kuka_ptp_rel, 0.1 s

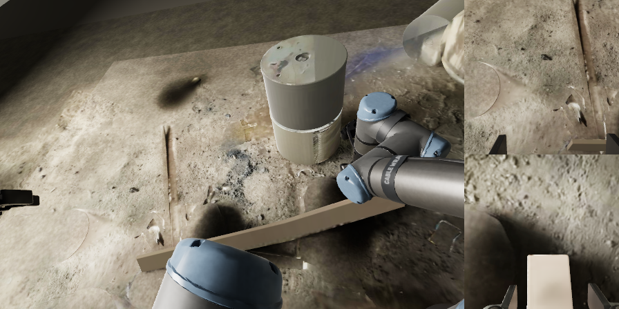R joints -68 -91 -131 -48 89 23, 420 -290 69, 0 -2 -100, -3 -100 2, 67. L joints -24 -64 -102 -90 65 64, 369 525 442, 47 2 -88, -1 -100 -3, 88. Camera -2 0 848, 65 9 -76, -15 -96 -24

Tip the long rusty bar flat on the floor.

R: PTP_REL {A1 -0.03, A2 -0.32, A3 -0.18, A4 0.50, A5 0.00, A6 -0.03}
R: GRIP(66.2)
